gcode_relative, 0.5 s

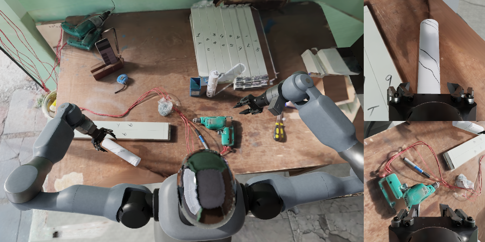R 388 -222 257, 14 50 -85, 50 71 50, 39. L 322 413 50, -23 -35 -91, -83 56 0, 77. Camera -28 53 1201, 37 -1 -93, -6 -100 -1

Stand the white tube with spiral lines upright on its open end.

T1 G91 G1 X0.0 Y0.0 Z0.0 A0.0 B0.0 C0.0 S39.6
T2 G91 G1 X-3.8 Y-6.3 Z-15.1 A0.0 B0.0 C0.0 S78.1
